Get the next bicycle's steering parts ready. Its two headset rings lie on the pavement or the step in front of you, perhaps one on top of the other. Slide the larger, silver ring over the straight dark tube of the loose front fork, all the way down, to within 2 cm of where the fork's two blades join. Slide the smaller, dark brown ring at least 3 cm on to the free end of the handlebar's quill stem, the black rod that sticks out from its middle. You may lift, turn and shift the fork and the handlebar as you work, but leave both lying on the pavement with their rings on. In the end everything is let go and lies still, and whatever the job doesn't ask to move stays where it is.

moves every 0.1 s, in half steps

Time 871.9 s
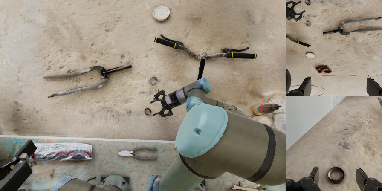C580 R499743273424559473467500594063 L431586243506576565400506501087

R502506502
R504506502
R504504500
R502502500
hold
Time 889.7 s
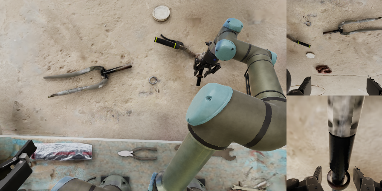C580 R566740320477588458597517482054 L431586243506576565400506501087

R500432464
R501404448
R503404448
R504438466
R503472486
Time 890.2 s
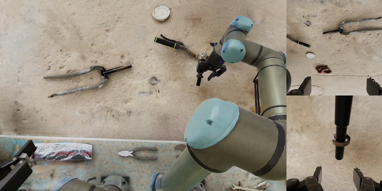C580 R566724311477588459597517482054 L431586243506576565400506501087

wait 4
R498502502498502498500
R494502502498504496500
R490504505495508492500
R484506505495510490500
R480508507493512486500
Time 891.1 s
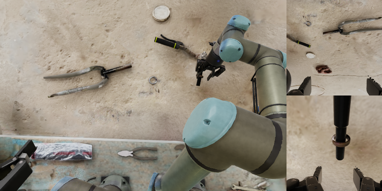C580 R565724311479588457597512477054 L431586243506576565400506501087

R476510508493514484500
R475512510491518481500
R473514510491520479500
R469514512490522477500
R467514510492522474500
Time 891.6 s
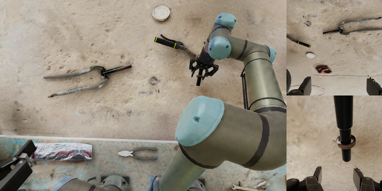C580 R559726313487588454593494463054 L431586243506576565400506501087

R463514510492524472500
R463516510494526470500
R459516513494528468500
R457516513496530466500
R455516513496530464500
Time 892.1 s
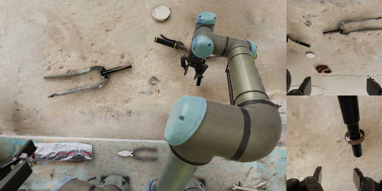C580 R550729316498587451578471445054 L431586243506576565400506501087

R453516513498530464500
R451518513500530464500
R449518511502532462500
R449518511504532462500
R449516511506532462500
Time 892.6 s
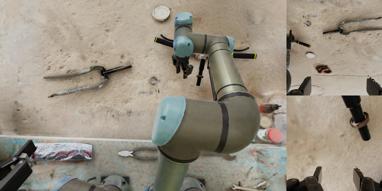C580 R539733318512586451551452428054 L431586243506576565400506501087

R447518511508532461500
R445518510508532461500
R445518510510532461500
R444516508512532461500
R444516508516532463500
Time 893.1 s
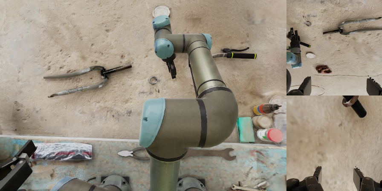C580 R527736320525584452515448416054 L431586243506576565400506501087

R444516508518530463500
R446516507518528465500
R446514505518528467500
R448514505520528469500
R448514503520526471500
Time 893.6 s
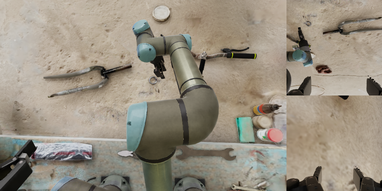C580 R515739321538582458483461409054 L431586243506576565400506501087

R450514503520524471500
R452512501520522475500
R454512501521522477500
R458512501521520479500
R460512501519518479500
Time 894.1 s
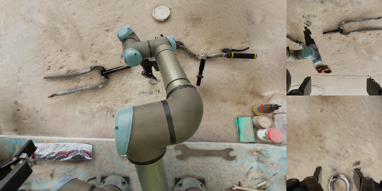C580 R505741322547581463461481410054 L431586243506576565400506501087

R464510500517516481500
R466508500515514485500
R472508500515514487500
R476506500513510489500
R480506499509508491500
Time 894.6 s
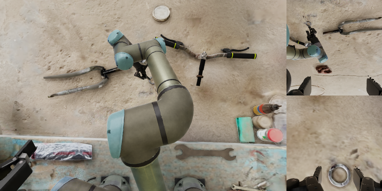C580 R499743322552579467451497413054 L431586243506576565400506501087

R484504499506506494500
R490504499504504496500
R494504500
R498504500
hold
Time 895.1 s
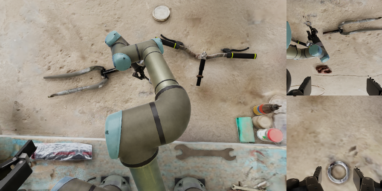C580 R498743322553579468449500414054 L431586243506576565400506501087

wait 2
L502502504498500498500
L507504518496496496500
L515508539492492493500
L522512565489486487500
L526522587485482481500
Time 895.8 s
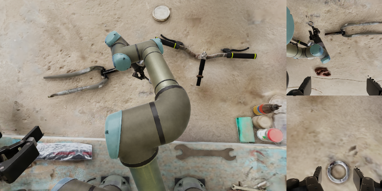C580 R497743322553578468449500414054 L434588251506579561401512495087

L529534606480478477500
L528548624476474473500
L523564641474470470500
L516582653472464468500
L506602662470460466500
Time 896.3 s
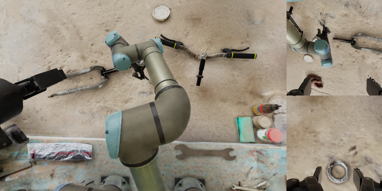C580 R497743322553578468449500414054 L439600277512586549408528472087

L497622667468456464500
L483644667465454462500
L468666662465452460500
L456684653463448460500
L443702640463446460500
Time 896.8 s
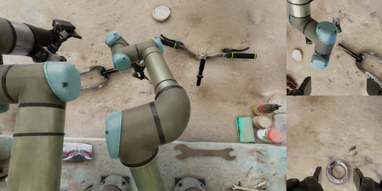C580 R497743322553578468449500414054 L434638318526592529440539430087

L436714624463446460500
L428724603463448460500
L425728581463448462500
L424728561466450464500
L426722541468452466500
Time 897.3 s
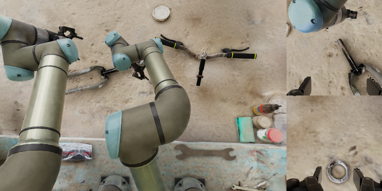C580 R497743322553578468449500414054 L418689338544588518486526405087

L431710522470454468500
L438694508470458472500
L448676497474462474500
L457650491478470477500
L465622486483474481500
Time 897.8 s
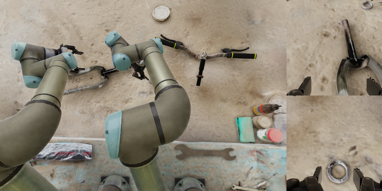C580 R497743322553578468449500414054 L406727339556581515517507402087

L475588488487482487500
L485554491492488493500
L494524496498496496500
L496506500
hold
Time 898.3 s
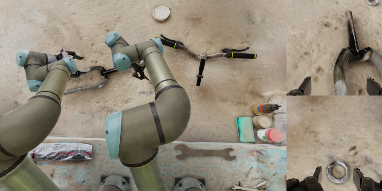C580 R497743322553578468449500414054 L403738337560579516525500403087

hold
hold
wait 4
R504508496500500500505 L508510499500500500485
R507514492500500500505 L514520501500500500485
R511522489500500500505 L522528501498498500485
